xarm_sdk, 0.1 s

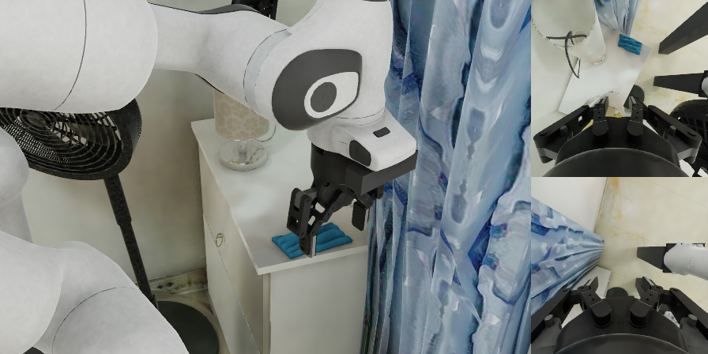R 328 -230 306, -1 0 -100, -100 0 1, 85. L 589 298 336, 0 -12 -99, -100 -10 1, 42. Camera -146 -691 848, 51 65 -56, 79 -61 0
right.set_servo_cartesian([328.1, -230.2, 306.0, 179.4, -0.1, -90.0])
right.set_gripper_position(849)
left.set_servo_cartesian([589.1, 297.7, 336.4, 179.4, -6.9, -84.3])
left.set_gripper_position(416)

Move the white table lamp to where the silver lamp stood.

left.set_servo_cartesian([607.1, 264.6, 333.9, 178.6, -11.2, -90.9])
left.set_gripper_position(415)
